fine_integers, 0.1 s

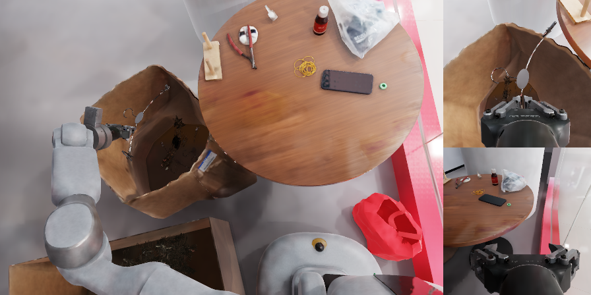R 295 -341 186, 77 23 -60, 29 -96 1, 102. L 505 694 71, 44 -11 -89, -22 -97 0, 8. Camera 161 202 1040, 26 17 -95, 4 -99 -16
29540,-34076,18629,-26725,-3952,-13419,10180,50478,69357,7131,29819,-3363,7146,825

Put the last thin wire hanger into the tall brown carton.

29540,-34076,18629,-26725,-3952,-13419,10180,50368,71491,6784,29963,-3155,7164,3548
